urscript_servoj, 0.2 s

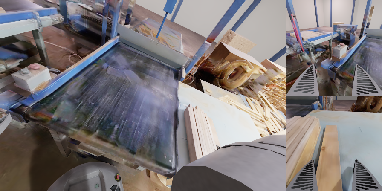R joints -121 -26 55 -76 55 -4 32, 47 -816 22, 64 -41 -65, -53 -85 1, 119. L joints 128 -3 -8 -164 -5 17 -7, 350 253 194, 93 -2 -38, -2 -100 0, 119. Base. Head -29 51. Camera 68 -4 613, 54 -48 -69, -35 -87 33
servoj([-2.1171, -0.4492, 0.9652, -1.3307, 0.9538, -0.0761, 0.5630]) # right
rq_move(3) # right
servoj([2.2417, -0.0561, -0.1454, -2.8559, -0.0895, 0.3006, -0.1206]) # left
rq_move(2) # left
set_base([0.000, 0.000, 0.0000])
set_head([-0.5003, 0.8825])

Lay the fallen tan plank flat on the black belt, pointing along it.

rq_move(6) # right
set_base([0.000, 0.000, -0.0003])
set_head([-0.5003, 0.8814])
